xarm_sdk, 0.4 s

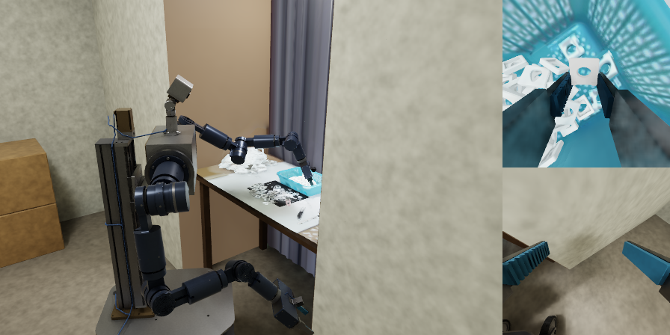R 538 -429 -113, 71 -4 -70, -5 -100 0, 92. L 769 443 36, 41 3 -91, -7 -100 -6, 29. Base. Camera 236 -1468 851, 9 93 -34, 100 -10 0
right.set_servo_cartesian([537.6, -428.7, -113.4, -180.0, -45.5, -2.9])
right.set_gripper_position(846)
left.set_servo_cartesian([768.8, 443.2, 36.2, -176.4, -23.8, -5.2])
left.set_gripper_position(266)
base.move(0.0, 0.0, 0.0)

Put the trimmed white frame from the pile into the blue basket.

right.set_servo_cartesian([537.4, -428.5, -113.6, -179.9, -45.5, -2.9])
left.set_servo_cartesian([768.2, 443.2, 28.3, -176.4, -23.8, -5.2])
left.set_gripper_position(0)
base.move(-0.3, 0.1, 0.0)
